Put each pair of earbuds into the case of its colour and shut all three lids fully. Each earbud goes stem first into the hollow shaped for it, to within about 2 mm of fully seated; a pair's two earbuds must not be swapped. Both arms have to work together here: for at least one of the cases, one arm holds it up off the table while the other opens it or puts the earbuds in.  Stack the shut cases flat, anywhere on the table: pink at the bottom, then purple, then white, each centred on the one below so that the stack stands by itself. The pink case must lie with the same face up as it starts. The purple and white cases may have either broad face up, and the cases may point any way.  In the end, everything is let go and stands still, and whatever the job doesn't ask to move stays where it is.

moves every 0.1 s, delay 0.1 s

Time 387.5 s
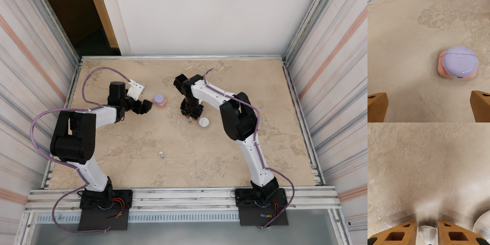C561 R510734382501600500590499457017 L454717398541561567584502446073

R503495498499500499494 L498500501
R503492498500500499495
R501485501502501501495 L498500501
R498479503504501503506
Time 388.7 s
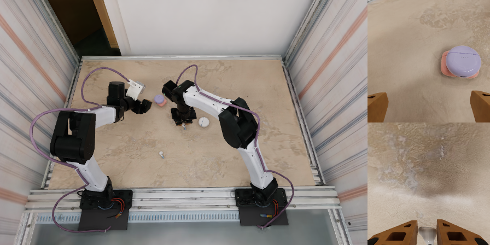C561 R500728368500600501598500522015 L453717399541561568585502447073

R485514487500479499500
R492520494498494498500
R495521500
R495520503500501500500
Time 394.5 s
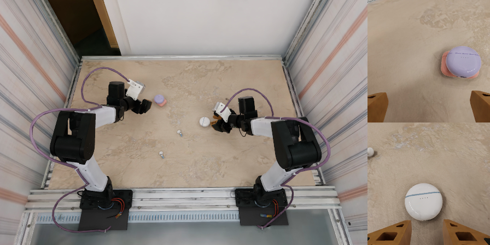C561 R533724373430560538544494590035 L453717399541561568585502447073

R489516498494488498525
R484522501492486498505
R482522505492489498500
R483520506493492498500
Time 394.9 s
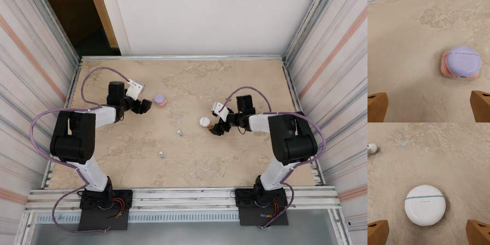C561 R531726374428561532537494593069 L453717399541561568585502447073

R483516503494494498500
R484515502494495498500
R488513500494496499500
R490513499494497499500
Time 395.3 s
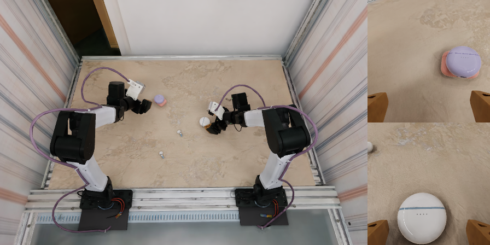C561 R527730377427563527532496595069 L453717399541561568585502447073

R492511498495498499500
R493510498495498499500
R493508498495498499500
R494508499495498499500
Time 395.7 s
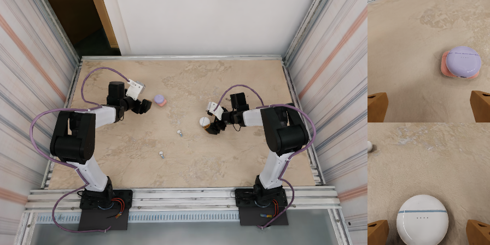C561 R527730377427563526531497595069 L453717399541561568585502447073

R494508499495498499500
R494509498495498499500
R495508496496499499500
R498506496497499499500
R499502498
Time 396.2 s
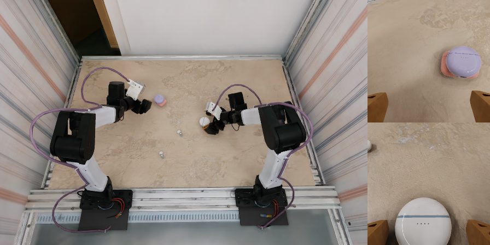C561 R525732377427564523529500596069 L453717399541561568585502447073

hold
hold
hold
hold
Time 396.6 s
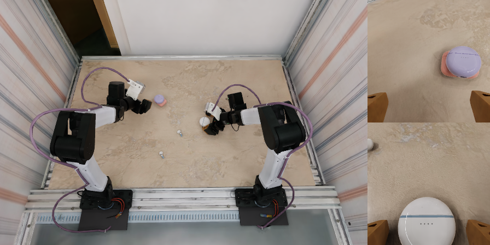C561 R525733376427565522529501596069 L453717399541561568585502447073

R500500501500500500460 L502500498496498496460
R500500501500500500460 L503500497492495493460
R500500501500500500460 L508501490479486484460
R501500500500500500460 L512503482467478476472
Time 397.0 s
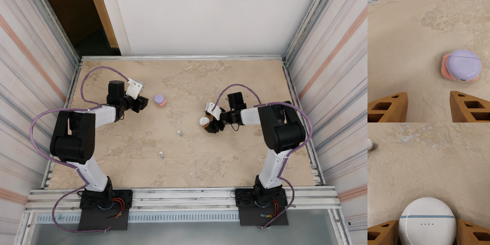C561 R525732376427564522529501596049 L453716400541561568587498450030

R501500500500500500460 L516500474458470470481
R500500500500500500460 L519497467452465468500
R500497500501500500490 L523491462452463469500
R501493500502500500490 L522484460454462471500
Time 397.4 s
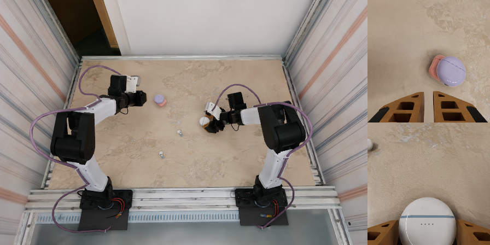C561 R525732376427564522529501596049 L456713398541571557591462482004

R501486498504500501490 L520478457455461474500
R501480496505499501490 L518472455456461476500
R481458515516502507490 L517466452458460479500
R461439533527504514490 L515465448458459481500
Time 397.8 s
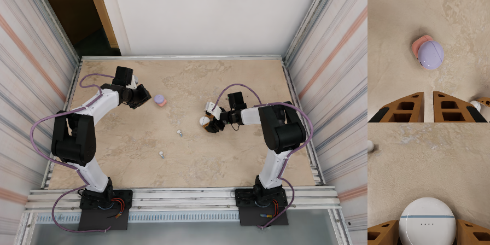C561 R525731376426564523529500596049 L462707391542580543575443533004

R434427539532505524490 L513465442456457483500
R419419541534506532490 L510466438455456485500
R413421526529504538490 L508467440459460489500
R414425512523502541490 L506468442464465491500
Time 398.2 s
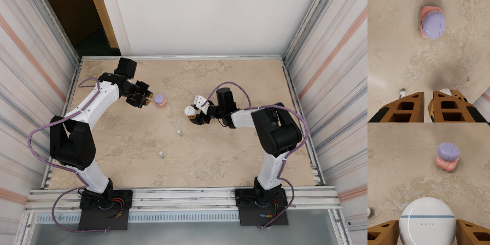C561 R507718382417546532527484595049 L466697383541585532547450572004

R427431496517500540490 L506473456476478494500
R438432486514499538490 L506477468487488496500
R460450488510500528490 L505483478495498498500
R475468492506501518490 L505487484500504499500
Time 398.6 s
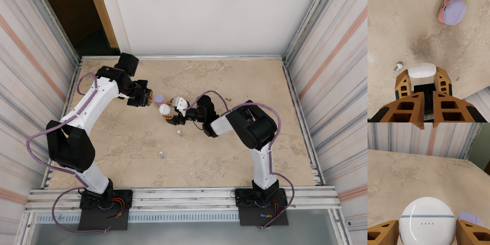C561 R478707377404512527524481595049 L469689376540588524520465592004

R491483502504504510490 L507494486499505499500
R498493507502505504490 L510500486497506500500
R502492510502506503490 L516510486494507501500
R502490510503506504490 L521521486491509502500
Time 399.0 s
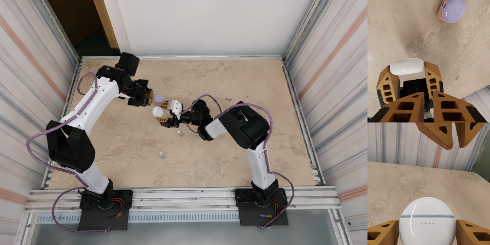C561 R473706373403506524522482596049 L470688376541588524521465591004

R502489510503506504490 L519525487490508503500
R502489510503506504490 L515523486490507503500
R502489510503506504490 L509512487494505501500
R502489510503506504490 L506503488496505500500
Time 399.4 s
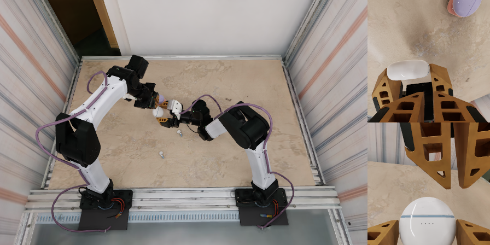C561 R473706373403506524523482596049 L474695375540590517526472592004

R502489509503506504490 L504501488497504500500
R501490506502504503490 L504501488497504500500
R501493504501503502490 L504502488496504500500
R500496501 L504502488496504500500
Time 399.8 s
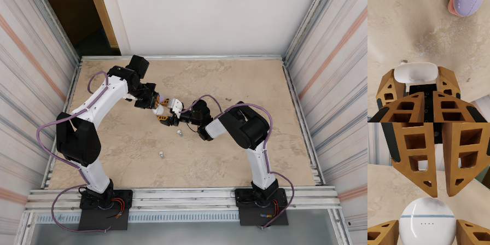C561 R473704376404504529527480594049 L474695375540590516526472592004

R500497500 L504502488497504500500
R500498499 L503501490497503501500
R499498498 L501501492497502501500
R499499498 L499501494
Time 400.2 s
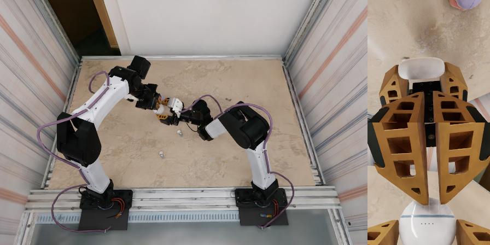C561 R473704376405503530529480594049 L476695374541590514529472592004

R499499498 L498501497
hold
hold
hold
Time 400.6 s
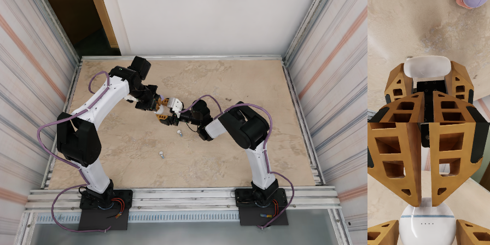C561 R473704376405503530529480594049 L476695372540591512530474592004

hold
L499505503499498500500
L499511504497497501500
L497513505496497501500
L495514506496497501500
L494510506497496501500
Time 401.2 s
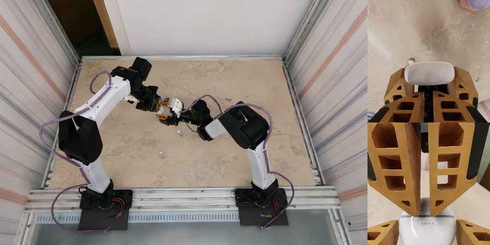C561 R473704376405503530529480594049 L476698372539592510530477593004

L495507506498496501500
L494505506499496500500
L493505506499496501500
L493505505499496501500
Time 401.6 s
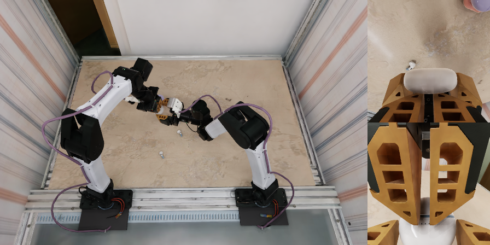C561 R473704376405503530529480594049 L476699373539592508530479593004

L493505505499496501500
L493505505499496501500
L493505505499497501500
L493505505499496501500
R500498500 L493504505499496501500
R501497500 L493503505500497502500
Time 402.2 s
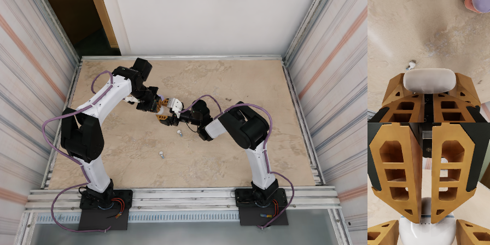C561 R473704376405504530528481594049 L476700373540591508529480593003

R501496500 L493501504501497502500
R500495500 L494500503
R500494500 L495499502
R500494500 L494498502502498501500
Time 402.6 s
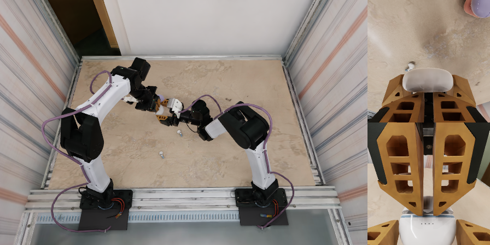C561 R473705376405505530528482594049 L474700374540591508527480594003

R501494500502499502490 L494498502
R500494500502499502490 L492498502501498501500
R500494500502500502490 L491499501501497501500
R500493500502500502490 L491501502501497501500
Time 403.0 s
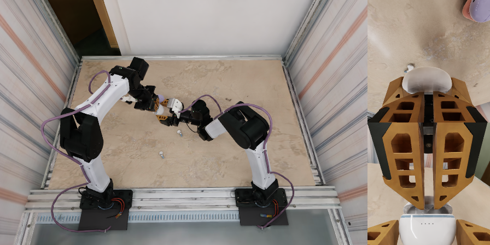C561 R473705376405505530529482594049 L473700375540591509525480595003

R500494500502499502490 L492503502500498502500
L491500500500497501500
R500506500 L489498499501497501500
R500507500 L487493500502496500500
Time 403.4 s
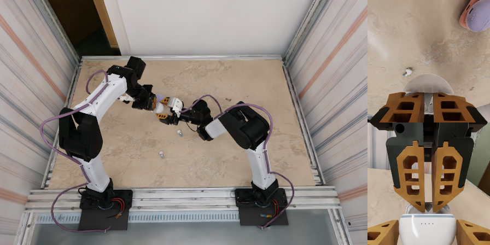C561 R473702376405501530529479593049 L471700376539592510523480595003

R500507500 L483489500504495500500
R500506499 L485490499504496501500
R499504499 L488491497504497501500
R500504500 L497491494503500501500
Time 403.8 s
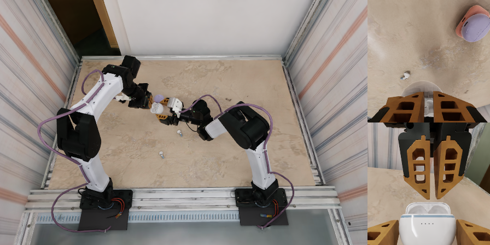C561 R473702376404502529528480594049 L466700378538592512518480596003

R500504501 L501491492503501500500
R500504502 L501490493503501500500
R500504501 L502490493503501499500
R500504501 L502491494503501499500
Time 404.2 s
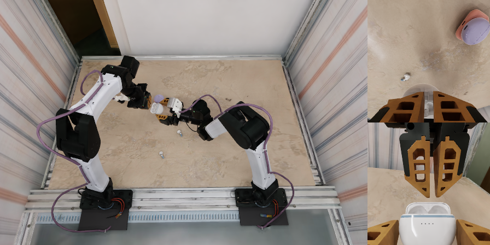C561 R473702375404502528527480594049 L465699377538592513518479596003

R500505501 L501495496
R501504501 L501499498
R501504501 L501502499
R500505501 L501502499
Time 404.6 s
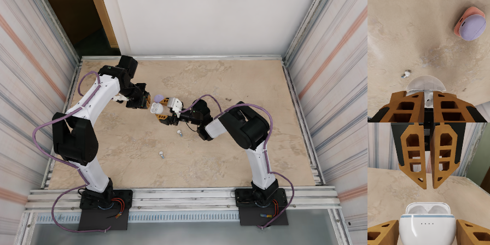C561 R473702375404502528527480594049 L465697376538591515518477596003

R500504501 L501502499
R500504501
R500504501
R500503501
R500503500
R500502500
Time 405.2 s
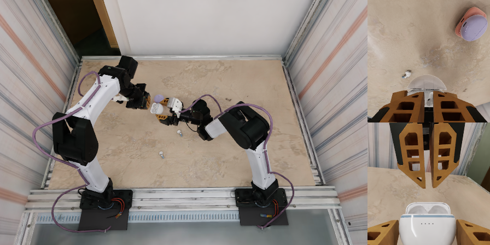C561 R473703375404502528527480594049 L465697376538591514518478596003

hold
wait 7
L495496501501498500533
L489491502503496500533
R500496504501502501490 L490471494511501499518
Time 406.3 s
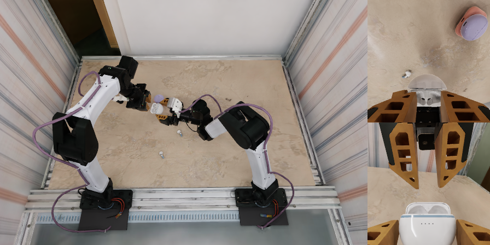C561 R473703375404502528527480594049 L465697376538591514518478596026

R499490507501504502490 L492451486520505498500
R498472517502509506490 L501433470530515497500
R497456526503513509490 L510426459537523498500
R498435532504516513490 L523456448536537503500
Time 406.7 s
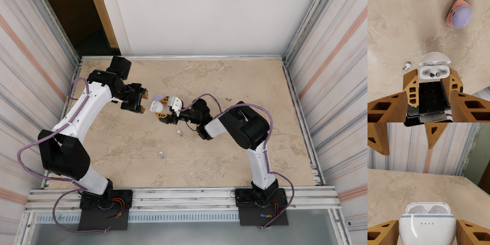C561 R472700378405500532531480593049 L464684368541587528522461589035

R500420531505518516490 L533487443533547508500
R503406526506518519490 L532531452518546513500
R505397521507517521490 L529556464506540515500
R508401514507514521490 L521571477495531516500
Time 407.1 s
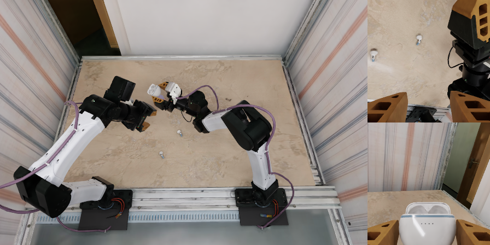C561 R471683388412487546548482586049 L473683347549583527558446561035

R510410509506512519490 L516579481488525517500
R510431502505508514490 L509575484486519516500
R507446497505505510490 L504568483486516515500
R505461493505502507490 L501547487490511510500
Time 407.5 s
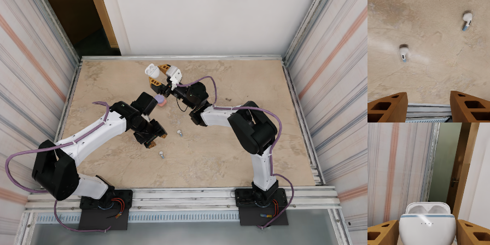C561 R472662392420471553558485580049 L477708337536593500580470552035

R503470492504500504490 L500532491493507507500
R503473492504500504490 L500516496497504503500
R503473492504500504490 L500508499499503502500
R503473492504500504490 L500505500500503501500
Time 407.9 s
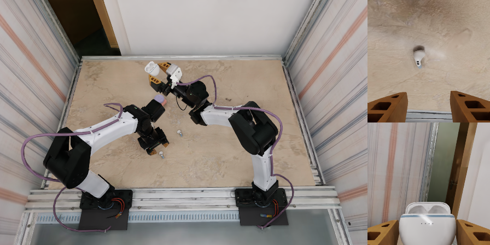C561 R472661392421470554559486579049 L477718334529595490584480549035

R503473492504500504490 L500505500
R503473492504500504490 L500505501
R503474492504500504490 L499505500
R502481494503500503490 L499504500
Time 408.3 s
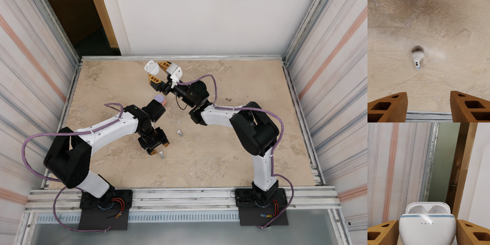C561 R472657391421468553559485579049 L477718334528595490585480549035

R501491498 L500502500
hold
R500504502
R500504502
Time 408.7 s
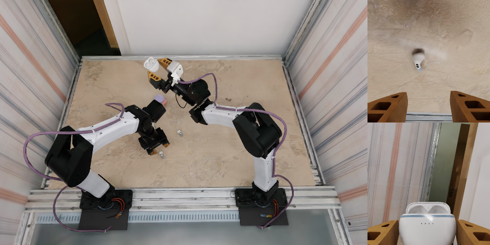C561 R473652390422465552559485579049 L477719334528596490586480547035

R500504502
R500504501
R500504501
R500504501
R500504501
R500504501
R500504501
R500504501
R500504501
R500504501
R500504501
R500504501
R500504501
R500504501
R500504501 L499504501498500501500
R500504501 L498508501497500502500
R499504500 L497516502494500504500
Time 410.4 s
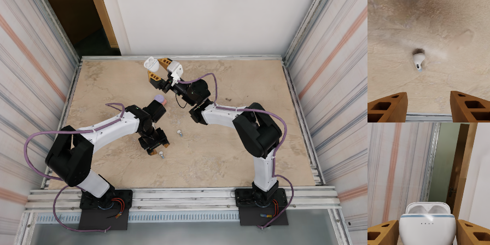C561 R473652390422465552560485579049 L477719334528596490586480547035

R499504500 L496519504493500505500
R499504500 L497520506493499505500
R500503501 L498517507494499504500
R500503501 L500511510496499503500
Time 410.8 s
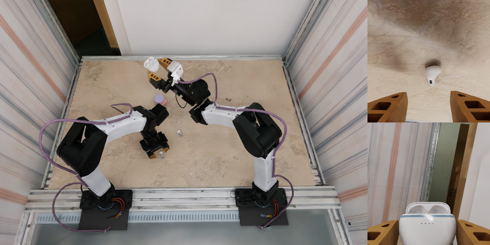C561 R473652390422465552560485579049 L476728332519596479587493548035

R500503501 L501508513497498502500
R499503500 L501505512
R499503500 L501504511499498501500
R499503500 L500501509
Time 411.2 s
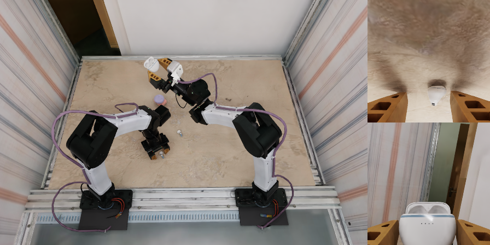C561 R473653390422465552560485579049 L476733333516595474587499549035

R500502500 L501500509499499500500
L501499509
L500499509
L500499508
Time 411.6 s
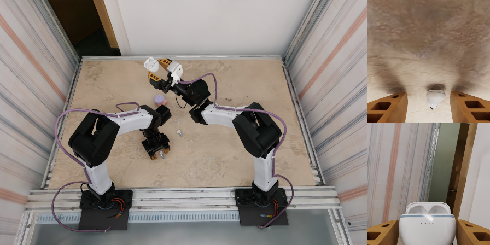C561 R473653390422465552559485579049 L476733333515595473587500549035

L499499508
L499499508
L500499506
L500499504
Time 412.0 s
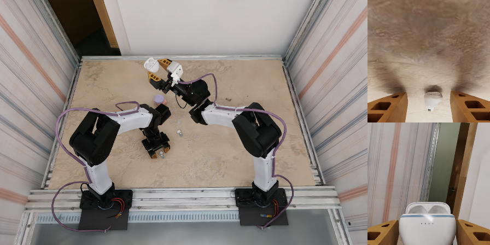C561 R473653390422465552559485579049 L476733335516595473587500550035

L500499503
L500499503
hold
hold
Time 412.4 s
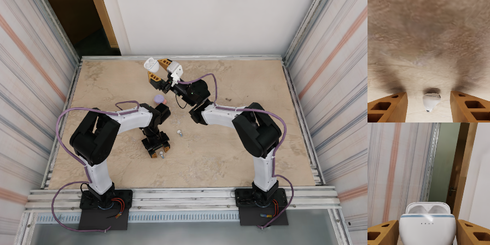C561 R473653390422465552559485579049 L476733335516595473587500550035

hold
hold
L500499500501499500495
L500499500501499500495
L500499500500499500493
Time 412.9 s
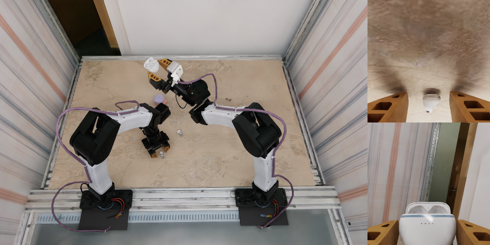C561 R473653390422465552559485579049 L476733335516595473587500550033

L501499500500499500493
L501499500500499500493
L501499499500500500493
L501499499500500500493
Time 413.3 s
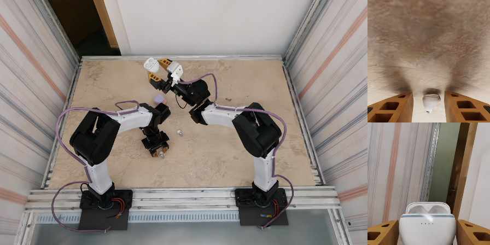C561 R473653390422465552559485579049 L476733335516595473587500550023

L500500499500500500493
L500499499500500500493
L500499499500500500493
L500499499500500500494
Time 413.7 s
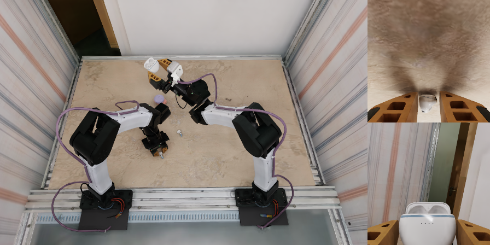C561 R473653390422465552559485579049 L476733336516595473587500550015

L500499499500500500495
L500499499500500500495
L500500500500499500506
hold
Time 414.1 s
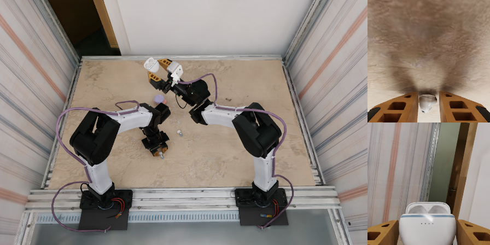C561 R473653390422465552559485579049 L476733336516595473587500550015

hold
hold
hold
hold
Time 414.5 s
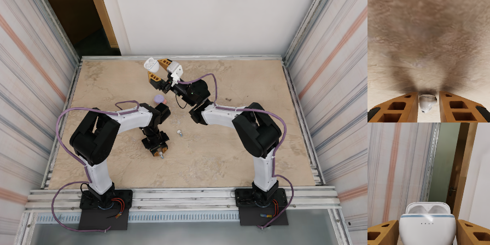C561 R473653390422465552559485579049 L476733336516595473587500550015

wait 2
L500496499501500499500
L500493499503501498500
L501485500505500496500
L501478500507500494500
R505501506500502500490 L498462508514500494500
R511501511500504500490 L495450516519500495500
